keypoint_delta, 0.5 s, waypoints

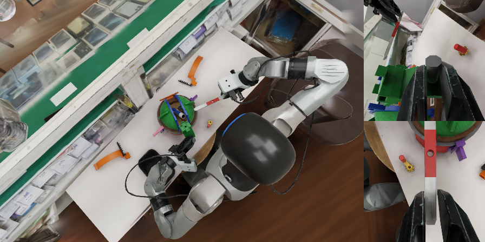R 152 754 281, -46 86 -22, -42 1 91, 11. L 35 803 130, 67 15 73, 28 86 -43, 11. Camera 919, 0 97 24, 100 0 0

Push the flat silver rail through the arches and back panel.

R499499499496501512505501492 L501499507499489503505507494
